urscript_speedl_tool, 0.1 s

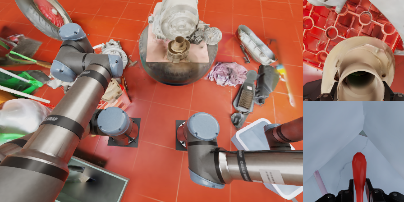R 705 931 -24, 14 99 -3, -23 0 -97, 21. L -286 616 402, -1 100 0, 33 0 94, 66. Camera 737, -3 91 42, 100 4 0

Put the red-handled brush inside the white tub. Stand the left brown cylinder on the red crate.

speedl(in_tool([0.000, 0.000, 0.000, 0.00, 0.00, 0.00]), a=5) # right
rq_move(243) # right
speedl(in_tool([0.000, 0.000, 0.000, 0.00, 0.00, 0.00]), a=5) # left
rq_move(162) # left
